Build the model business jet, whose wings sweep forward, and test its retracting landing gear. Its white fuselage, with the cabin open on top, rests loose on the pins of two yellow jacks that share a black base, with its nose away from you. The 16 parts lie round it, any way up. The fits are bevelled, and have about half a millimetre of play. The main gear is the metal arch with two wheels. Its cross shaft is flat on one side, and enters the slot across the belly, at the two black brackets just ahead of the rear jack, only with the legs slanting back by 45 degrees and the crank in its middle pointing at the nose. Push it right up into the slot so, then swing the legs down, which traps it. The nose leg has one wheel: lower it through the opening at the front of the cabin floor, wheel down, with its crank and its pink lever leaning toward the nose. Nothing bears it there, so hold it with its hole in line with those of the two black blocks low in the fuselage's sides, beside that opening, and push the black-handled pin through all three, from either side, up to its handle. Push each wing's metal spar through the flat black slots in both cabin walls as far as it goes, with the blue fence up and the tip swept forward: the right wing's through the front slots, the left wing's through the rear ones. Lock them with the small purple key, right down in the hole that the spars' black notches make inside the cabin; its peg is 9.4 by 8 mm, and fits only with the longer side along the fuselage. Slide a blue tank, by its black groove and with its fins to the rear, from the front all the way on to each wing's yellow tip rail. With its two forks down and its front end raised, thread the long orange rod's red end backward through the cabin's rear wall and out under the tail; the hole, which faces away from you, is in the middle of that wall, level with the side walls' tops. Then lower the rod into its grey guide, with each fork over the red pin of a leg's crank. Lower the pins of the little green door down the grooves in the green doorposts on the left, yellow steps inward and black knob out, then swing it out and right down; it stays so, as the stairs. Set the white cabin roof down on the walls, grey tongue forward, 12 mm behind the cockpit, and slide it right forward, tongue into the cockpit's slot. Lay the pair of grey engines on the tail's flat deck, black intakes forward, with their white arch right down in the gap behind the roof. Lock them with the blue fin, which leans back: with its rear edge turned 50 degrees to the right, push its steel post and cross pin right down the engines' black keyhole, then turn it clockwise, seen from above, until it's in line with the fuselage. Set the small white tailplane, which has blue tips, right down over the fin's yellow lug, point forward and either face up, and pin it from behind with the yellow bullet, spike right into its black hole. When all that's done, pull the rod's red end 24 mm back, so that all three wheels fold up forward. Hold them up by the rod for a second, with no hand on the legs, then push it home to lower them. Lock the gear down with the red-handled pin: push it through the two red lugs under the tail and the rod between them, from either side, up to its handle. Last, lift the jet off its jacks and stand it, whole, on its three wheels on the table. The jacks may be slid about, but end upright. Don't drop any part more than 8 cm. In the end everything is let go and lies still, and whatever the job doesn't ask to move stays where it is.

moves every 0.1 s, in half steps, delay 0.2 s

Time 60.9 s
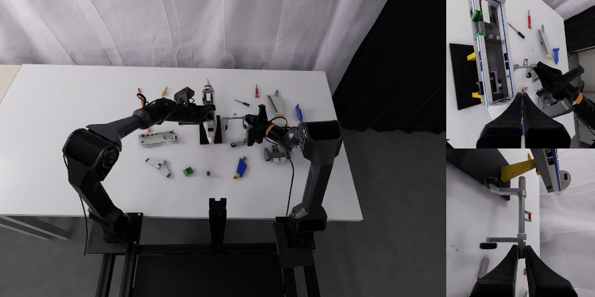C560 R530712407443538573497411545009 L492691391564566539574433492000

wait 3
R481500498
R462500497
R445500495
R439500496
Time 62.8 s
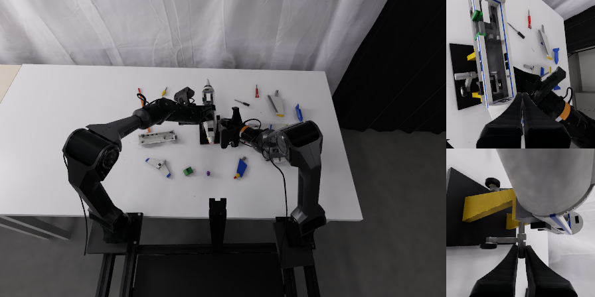C560 R505713402443547568497417555009 L492691391564566539574433492000

R496482482481500496491
R496482484483500496491
R499480486483500496491
R498480490487500497491
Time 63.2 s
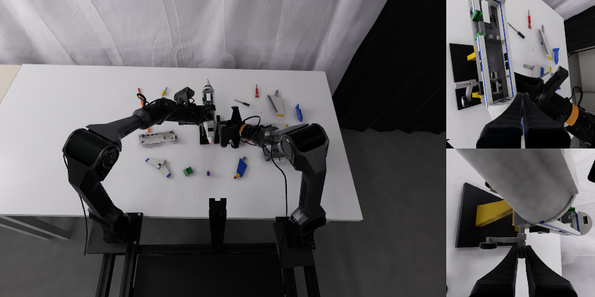C560 R505712398444556561496425566009 L492691391564566539574433492000

R499480496493500498491
R498482500
R499482504
R498482507
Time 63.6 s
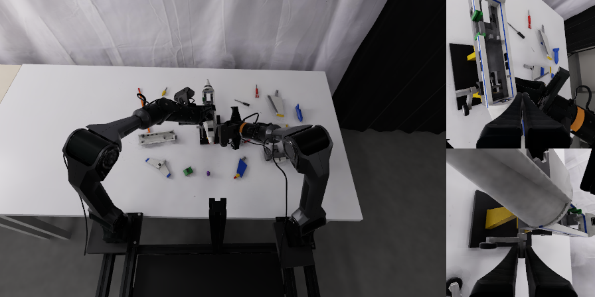C560 R505712396443561556495430571009 L492691391564566539574433492000

R498482509
R498482509
R499484506
R499492502
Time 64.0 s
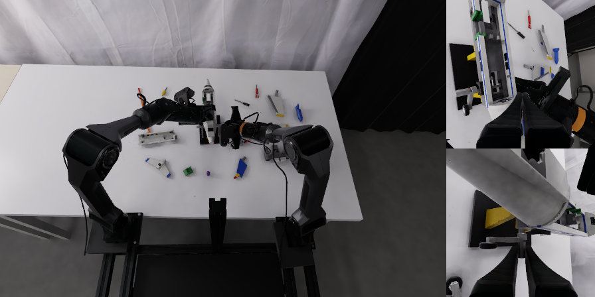C560 R505710397444560557495429570009 L492691391564566539574433492000

hold
hold
hold
hold
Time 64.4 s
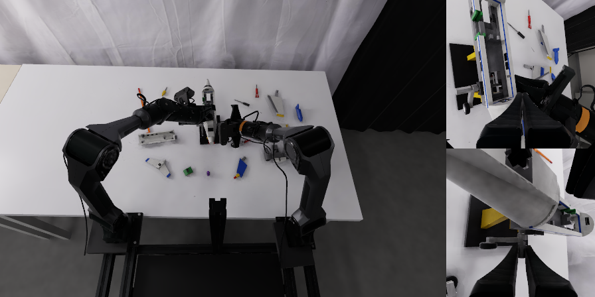C560 R505710397444560557495429570009 L492691391564566539574433492000

R500496500 L498506500
R498494500 L498512499
R498494499 L496514499
R498496499 L496516499
L496514499
L496514501
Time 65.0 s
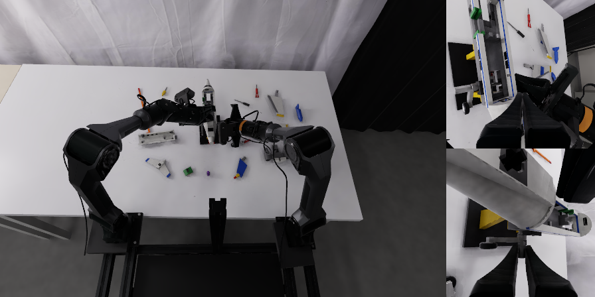C560 R504709397445560558495428570009 L492692390565566538574433491000

L496516501
L496512501
L494510501
L494508501
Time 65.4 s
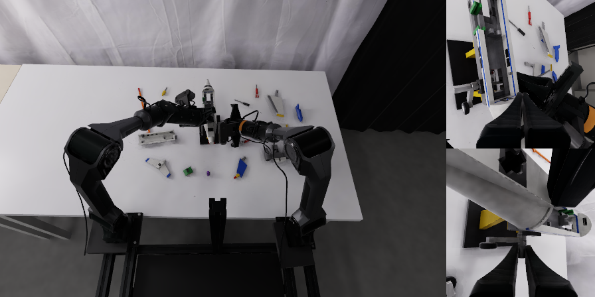C560 R504709397445560558495429570009 L492693390565566538573432491000

L493508504
L493508504
L493508504
L494508501
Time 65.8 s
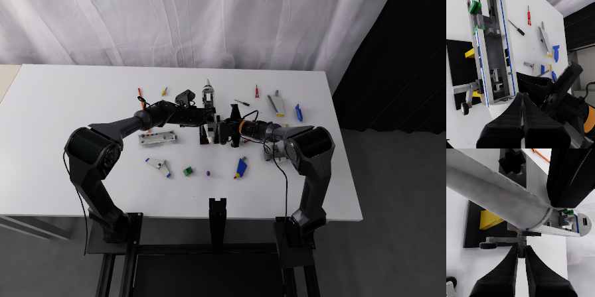C560 R504709397444560558495429570009 L492693390565566538573432491000

L494508501
L494508501
L494506501
L496506501
R500498500 L496506499
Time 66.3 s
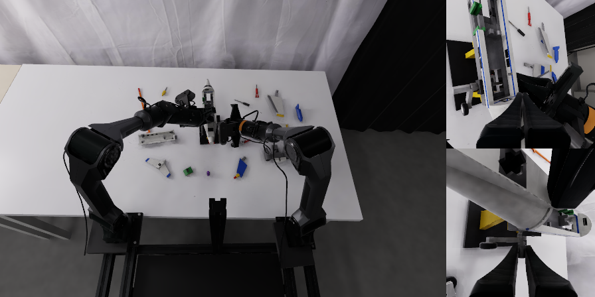C560 R504709397444560558495429570009 L492693390565565539573432491000

R500494500 L496506499
R502490501 L498506499
R502488501 L498506499
R502492501 L498506499
R500496500 L498504499
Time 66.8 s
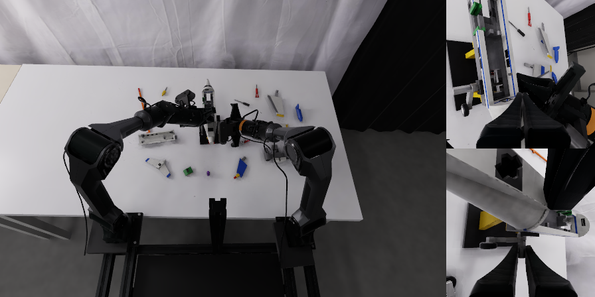C560 R504708397444560557495429570009 L492693390565565539573432491000

L498506499
L498504499
L498504499
L498506499
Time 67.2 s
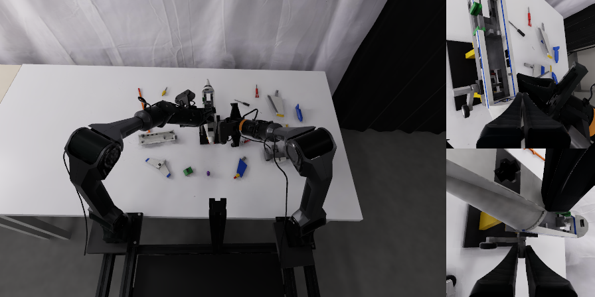C560 R504707397444560557495429570009 L492693390565565539573432491000

L498506499
L498504499
R500494502 L498504499
R502492501 L498506499
R502488501 L498504499
R503488503 L498504499
R501492504 L498506499
R502496501 L498504499
R502498501 L498506499
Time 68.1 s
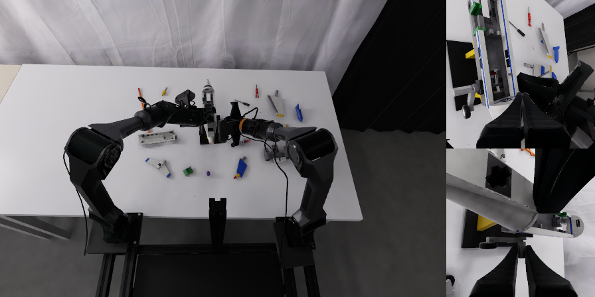C560 R504705397444560557495429570009 L492693390565565539573432491000

R502498501 L498506499
R502498501 L498504499
L498504499
L498506499
L498506499
L498504499
